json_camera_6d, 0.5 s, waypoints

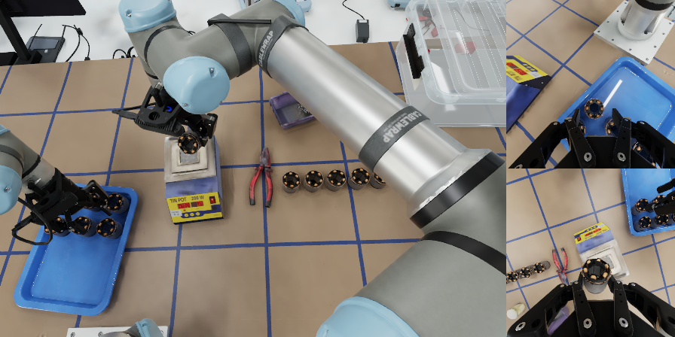R -139 -70 668, 3 49 87, -96 -23 17, 49. L -403 136 735, 29 64 71, -77 60 -22, 70. Camera 793, -6 -41 -91
{"right": {"position": [-0.139, -0.070, 0.668], "rotation": [-0.280, 0.839, -0.466, -0.959, -0.228, 0.167], "gripper": 0.049}, "left": {"position": [-0.403, 0.136, 0.735], "rotation": [0.567, 0.487, -0.664, -0.772, 0.596, -0.222], "gripper": 0.070}}

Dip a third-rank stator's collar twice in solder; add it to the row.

{"right": {"position": [0.037, -0.101, 0.738], "rotation": [-0.573, 0.568, -0.591, -0.804, -0.529, 0.271], "gripper": 0.010}, "left": {"position": [-0.403, 0.136, 0.735], "rotation": [0.567, 0.487, -0.664, -0.772, 0.596, -0.222], "gripper": 0.070}}
